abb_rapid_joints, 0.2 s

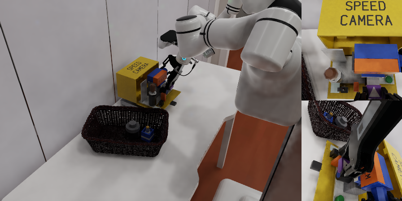R joints 61 69 -24 80 -90 -44 -51, 432 -147 144, 56 64 -53, 71 -2 71, 28. L joints -94 -119 -45 -54 126 -78 -81, 372 -87 124, 36 -2 -93, -4 -100 1, 30. Camera -50 783 731, 42 -70 -58, -86 -51 0
T_ROB_R: MoveAbsJ [60.6,69.5,-24.0,80.2,-90.0,-44.2,-50.8], vmax, fine, tool0;
T_ROB_R: g_MoveTo 27.9;
T_ROB_L: MoveAbsJ [-94.4,-119.3,-44.8,-53.7,126.2,-78.1,-81.5], vmax, fine, tool0;
T_ROB_L: g_MoveTo 29.8;

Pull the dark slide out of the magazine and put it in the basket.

T_ROB_R: g_MoveTo 0.0;
T_ROB_L: MoveAbsJ [-93.2,-119.1,-43.7,-60.3,127.1,-80.9,-86.4], vmax, fine, tool0;
T_ROB_L: g_MoveTo 0.0;
